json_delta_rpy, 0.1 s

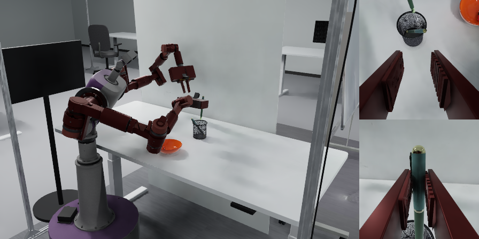R 545 217 241, 44 88 -18, 89 -45 0, 11. L 440 338 271, 28 -45 -85, -84 -54 1, 25. Camera 602 -1715 827, -9 93 -34, 99 10 0

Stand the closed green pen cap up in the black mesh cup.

{"right": {"position": {"x": -1.3, "y": 1.1, "z": -4.0}, "rotation": {"roll": -0.1, "pitch": 0.1, "yaw": 0.1}, "grip": 0.00}, "left": {"grip": 0.26}}
